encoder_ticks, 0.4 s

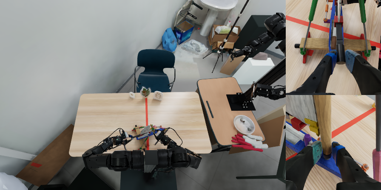R joints 1 40 -53 80 19 -3 22, 259 -71 87, 70 63 -34, 70 -69 17, 13. L joints -14 -66 64 89 -25 -29 -25, 201 111 122, 27 -84 -47, -95 -32 3, 13. Camera -97 46 1329, 49 -3 -87, -4 -100 1
2056,2505,1442,2954,2262,2017,2298,13,1891,1293,2779,3060,1759,1722,1765,13

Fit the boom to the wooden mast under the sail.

2056,2503,1440,2955,2261,2017,2298,0,1877,1310,2779,3049,1771,1711,1767,0
